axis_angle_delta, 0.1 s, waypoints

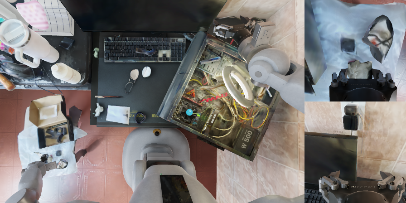R 657 -221 312, 80 12 -59, 16 -99 1, 102. L -51 746 -286, -6 28 -96, -98 -18 1, 64. Camera 295 74 971, 5 -2 -100, 2 -100 2

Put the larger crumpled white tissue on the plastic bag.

left position: 0.0 0.0 0.0; rotation: -0.30 -0.19 -0.93 0.5; gripper: 7.9
